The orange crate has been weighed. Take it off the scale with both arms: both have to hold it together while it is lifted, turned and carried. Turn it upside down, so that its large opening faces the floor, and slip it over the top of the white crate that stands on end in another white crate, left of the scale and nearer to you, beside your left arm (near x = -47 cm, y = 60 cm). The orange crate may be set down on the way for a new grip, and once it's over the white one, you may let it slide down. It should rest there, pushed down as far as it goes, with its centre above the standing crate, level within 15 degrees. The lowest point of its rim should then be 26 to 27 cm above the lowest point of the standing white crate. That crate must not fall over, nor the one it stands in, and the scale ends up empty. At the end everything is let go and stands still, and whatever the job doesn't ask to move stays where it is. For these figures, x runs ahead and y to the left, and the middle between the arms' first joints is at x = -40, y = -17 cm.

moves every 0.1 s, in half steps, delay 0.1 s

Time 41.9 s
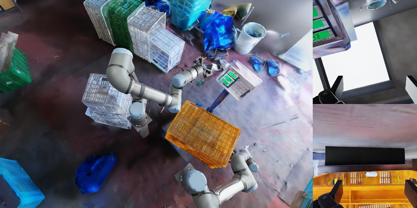C566 R692928299419529551446499416088 L601713419578523558450468580087

L490660470505522539500
L483660467504522538500
L478660466504522538500
L472658464502522537500
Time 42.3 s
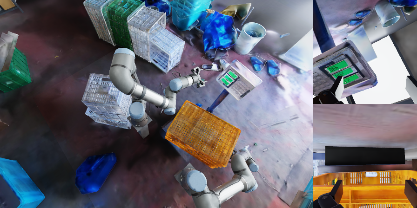C566 R692928299419529551446499416088 L598742413578541547471456585087

L470658464501522538500
L461654462499522537500
L456654461498522539500
L449650458496524538500
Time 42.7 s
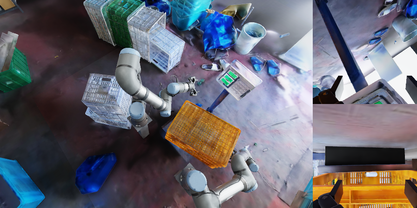C566 R692928299419529551446499416088 L592770407572558537494452588087

L445648457496522538500
L436646456494522538500
L434644454494522538500
L428638452491524538500
